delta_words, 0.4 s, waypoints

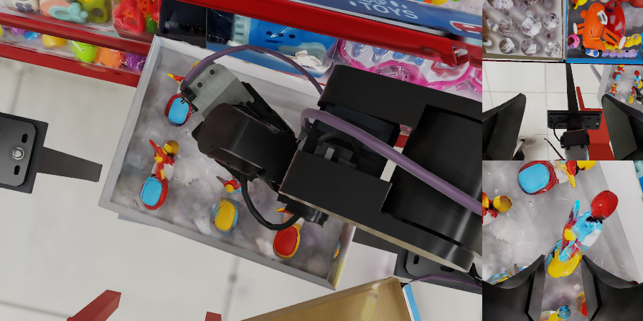R 32 859 90, -38 83 41, 69 -4 72, 40. L -286 410 351, 9 89 44, 98 -1 -19, 87. Camera 948, 4 100 7, 100 -4 0

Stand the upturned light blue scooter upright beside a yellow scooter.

R right 12 up 10 tipnear 8 cw 31 tipleft 16 close 40 L right 0
